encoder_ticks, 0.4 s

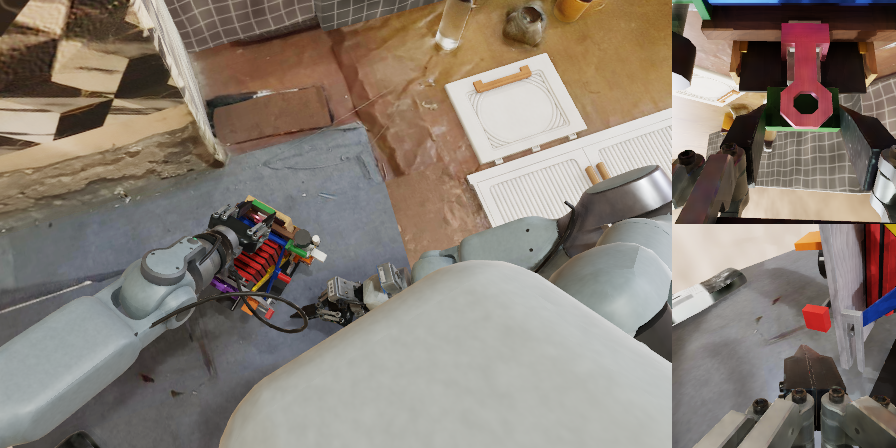R joints -48 42 -55 89 39 24 -8, 243 28 160, 31 89 -34, 89 -40 -21, 0. L joints -13 -41 85 -112 108 -14 11, 422 -21 304, 35 -64 -68, 88 48 -1, 44. Camera 98 18 1202, 25 -15 -96, -52 -85 0
1506,2531,1421,3066,2493,2321,1953,0,1899,1576,3015,775,3274,1887,2169,44

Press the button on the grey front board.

1506,2531,1421,3066,2493,2321,1953,0,1909,1569,3020,789,3281,1896,2167,39
